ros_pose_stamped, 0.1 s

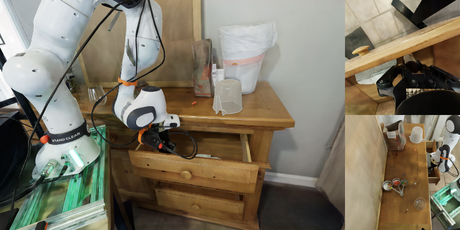R 327 16 -176, 6 9 -99, -55 83 5, 43. Camera 207 -601 352, 25 85 -46, 94 -33 -10
pose: {position: {x: 0.3267, y: 0.0163, z: -0.1755}, orientation: {x: -0.288, y: 0.956, z: 0.036, w: 0.040}}
gripper: {position: 0.0428}

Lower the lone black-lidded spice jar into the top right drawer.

pose: {position: {x: 0.3275, y: 0.0162, z: -0.1807}, orientation: {x: -0.296, y: 0.953, z: 0.037, w: 0.046}}
gripper: {position: 0.0028}
